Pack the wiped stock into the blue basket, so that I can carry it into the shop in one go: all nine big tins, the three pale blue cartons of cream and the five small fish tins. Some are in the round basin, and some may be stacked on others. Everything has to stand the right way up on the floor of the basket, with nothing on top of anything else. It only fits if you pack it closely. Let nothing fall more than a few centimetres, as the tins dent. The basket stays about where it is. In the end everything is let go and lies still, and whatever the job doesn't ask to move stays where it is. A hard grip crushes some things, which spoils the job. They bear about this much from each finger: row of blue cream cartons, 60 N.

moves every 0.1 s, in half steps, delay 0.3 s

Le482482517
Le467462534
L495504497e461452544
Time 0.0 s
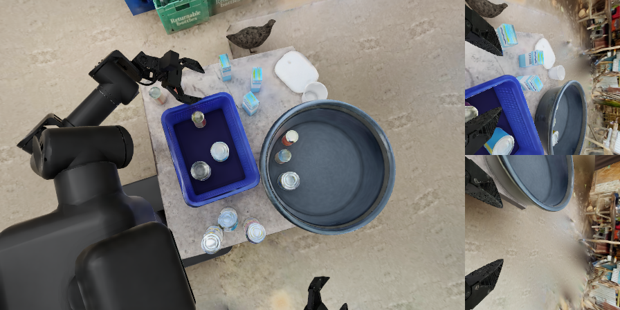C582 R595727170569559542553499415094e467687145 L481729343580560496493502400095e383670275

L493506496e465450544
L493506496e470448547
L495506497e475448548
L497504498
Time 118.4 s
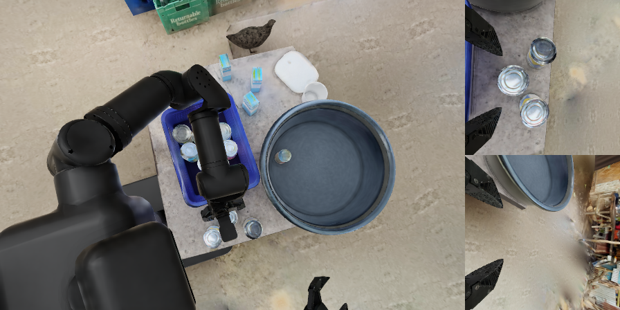C582 R595727170569559542553499415094e467687145 L497752224512594468406500466096e472661314

L504508486
L503508488498502499500
L501508487
L500508488500504500500
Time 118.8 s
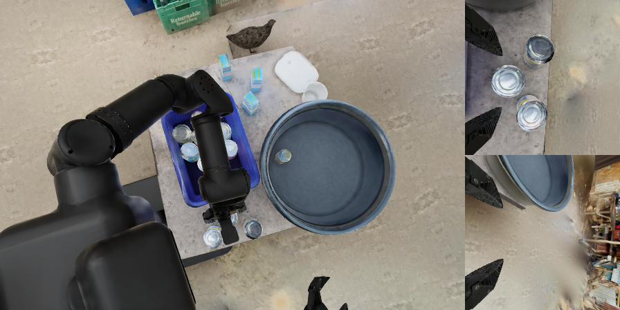C582 R595727170569559542553499415094e467687145 L499755222511594468405500467096e474662311

L501506487
L501502491
L502500494
L500498496
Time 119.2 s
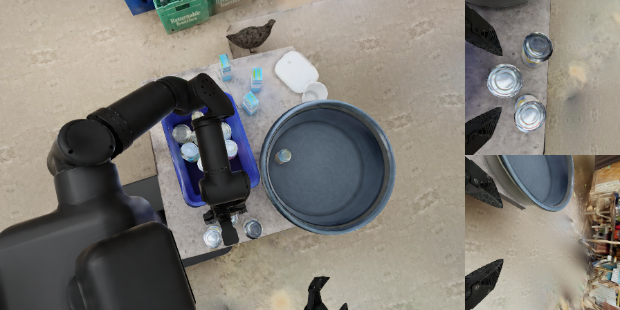C582 R595727170569559542553499415094e467687145 L499756220510594468405500469096e475663310

L502498494
L502498494
L500498496
hold
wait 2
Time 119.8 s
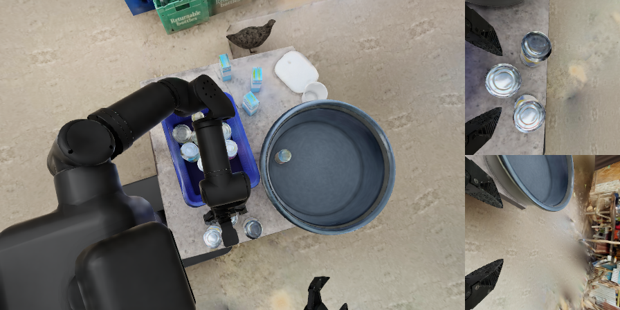C582 R595727170569559542553499415094e467687145 L499757220510594468405500469096e475663309

L501510498
L501518498
L500518500
L497516501
L496516500
L496516500
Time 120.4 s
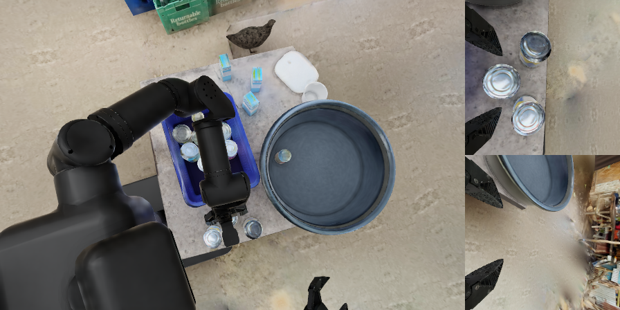C582 R595727170569559542553499415094e467687145 L500758219511594468405501470096e475663309

L496514500
L497508501
L496508500
L498510499
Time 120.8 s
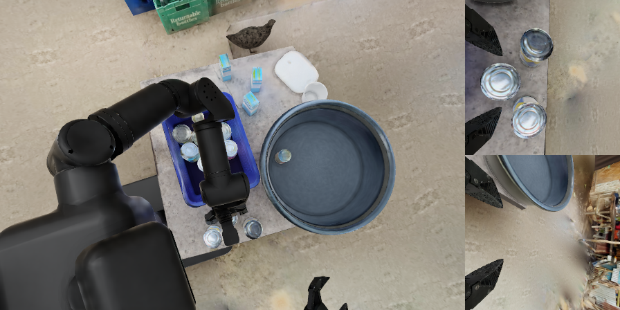C582 R595727170569559542553499415094e467687145 L500761219511594468405501470096e475664308

L496508500499500502460
L497502501499500502460
L499500502500500500460
L501502503500498500460
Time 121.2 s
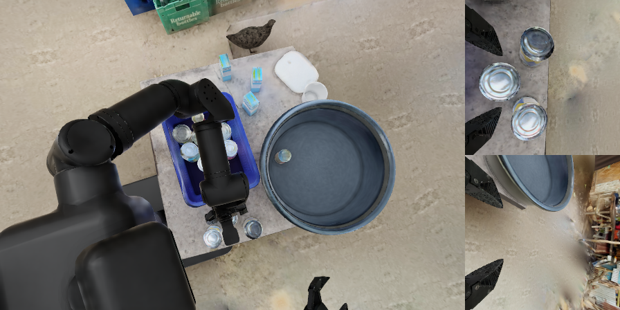C582 R595727170569559542553499415094e467687145 L499762219511594467405500470094e475664308

L499502502500498500460
L499502502500500500460
L499500502502500501460
hold
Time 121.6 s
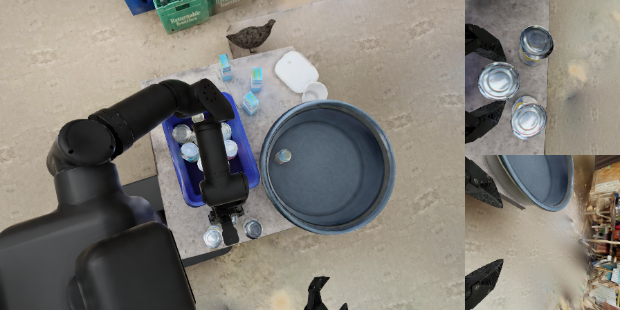C582 R595727170569559542553499415094e467687145 L499763219510594467405500470072e475664308

L499478502
L500454500
L505416496490500496490
L511394498484500492490
